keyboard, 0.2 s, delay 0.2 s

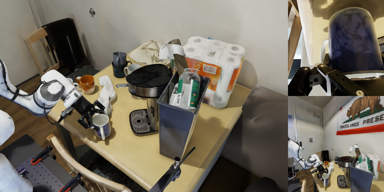R -197 855 726, 70 64 -32, 44 -3 90, 79. Camera 936, 0 68 74, 100 0 0

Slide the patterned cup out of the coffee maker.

> f1 x40
